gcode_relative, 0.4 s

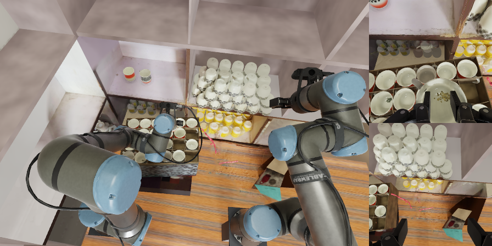R 376 -370 408, 46 -1 -89, 0 -100 1, 88. L 463 78 94, 54 -1 -84, -2 -100 0, 32. Camera -102 -25 1056, 51 3 -86, 7 -100 1

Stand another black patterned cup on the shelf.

T2 G91 G1 X49.5 Y1.8 Z3.1 A0.0 B0.1 C0.0 S61.7
